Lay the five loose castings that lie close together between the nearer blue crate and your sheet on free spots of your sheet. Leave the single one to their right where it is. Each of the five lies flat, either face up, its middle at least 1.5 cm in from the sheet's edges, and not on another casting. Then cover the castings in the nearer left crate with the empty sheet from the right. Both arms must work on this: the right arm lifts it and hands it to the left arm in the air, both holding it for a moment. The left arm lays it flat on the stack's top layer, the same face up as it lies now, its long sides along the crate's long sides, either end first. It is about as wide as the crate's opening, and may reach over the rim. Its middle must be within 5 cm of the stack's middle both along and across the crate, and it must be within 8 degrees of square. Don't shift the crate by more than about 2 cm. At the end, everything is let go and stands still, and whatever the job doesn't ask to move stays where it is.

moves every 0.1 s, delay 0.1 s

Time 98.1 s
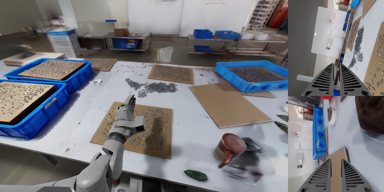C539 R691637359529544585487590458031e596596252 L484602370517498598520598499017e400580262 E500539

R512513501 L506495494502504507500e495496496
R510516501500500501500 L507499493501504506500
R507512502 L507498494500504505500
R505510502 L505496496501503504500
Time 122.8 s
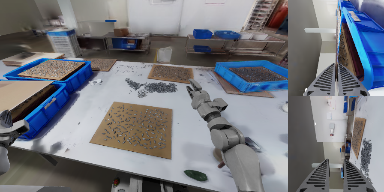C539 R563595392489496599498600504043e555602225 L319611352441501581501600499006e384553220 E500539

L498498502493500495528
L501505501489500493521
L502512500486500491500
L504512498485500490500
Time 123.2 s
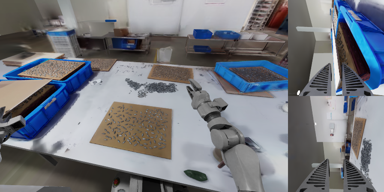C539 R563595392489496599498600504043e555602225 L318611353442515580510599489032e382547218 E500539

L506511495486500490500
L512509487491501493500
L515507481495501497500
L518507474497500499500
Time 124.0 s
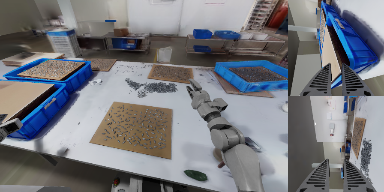C539 R563595392489496599498600504043e555602225 L329614341445535576522594473032e383537207 E500539

L507497489
L508487487501500502500
L511476483502500502500
L508485486
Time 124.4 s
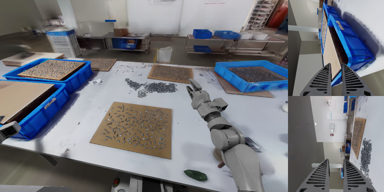C539 R563595392489496599498600504043e555602225 L333610335445532577520595475032e385535202 E500539

L502496493
L499499498
hold
hold
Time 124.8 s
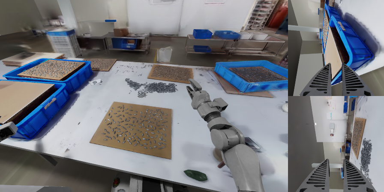C539 R563595392489496599498600504043e555602225 L334607333444532577520595475032e387533199 E500539

hold
hold
hold
hold
hold
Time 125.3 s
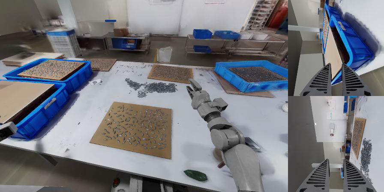C539 R563595392489496599498600504043e555602225 L334607333444532577520595475032e387533198 E500539

hold
hold
hold
hold
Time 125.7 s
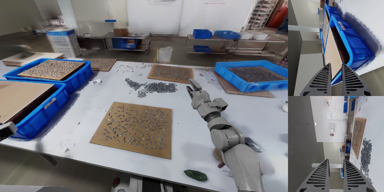C539 R563595392489496599498600504043e555602225 L334607333444532577520595475032e387533198 E500539

hold
hold
hold
hold
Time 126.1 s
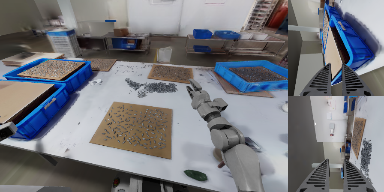C539 R563595392489496599498600504043e555602225 L334607333444532577520595475032e387533198 E500539

hold
hold
hold
hold
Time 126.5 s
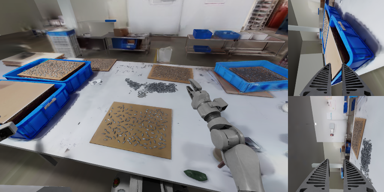C539 R563595392489496599498600504043e555602225 L334607333444532577520595475032e387533198 E500539

done
